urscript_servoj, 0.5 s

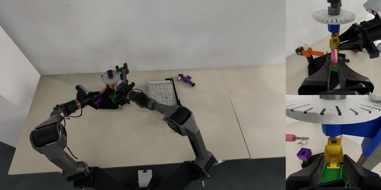R joints 42 125 -89 -11 -10 9, 460 125 132, 66 64 -40, 70 -72 1, 38. L joints 14 99 -48 87 -56 -49, 404 224 163, 63 -67 -39, -73 -69 1, 12. Camera -130 5 992, 53 -3 -85, -6 -100 0
servoj([0.7340, 2.1881, -1.5466, -0.1833, -0.1826, 0.1543]) # right
rq_move(159) # right
servoj([0.2459, 1.7271, -0.8350, 1.5181, -0.9732, -0.8472]) # left
rq_move(223) # left

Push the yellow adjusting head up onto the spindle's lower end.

servoj([0.7410, 2.1708, -1.5708, -0.1274, -0.2199, 0.1013]) # right
rq_move(255) # right
rq_move(255) # left
